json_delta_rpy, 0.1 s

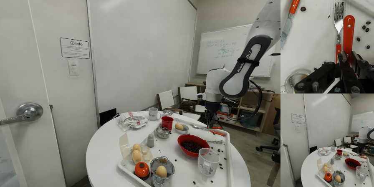R 480 -134 123, -5 -4 -100, -54 84 0, 13. Camera 411 615 480, 62 -74 -25, -76 -64 2

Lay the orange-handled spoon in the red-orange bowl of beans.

{"arm": {"position": {"x": 1.5, "y": 11.0, "z": 0.5}, "rotation": {"roll": -0.5, "pitch": 0.8, "yaw": 0.0}, "grip": 0.00}}
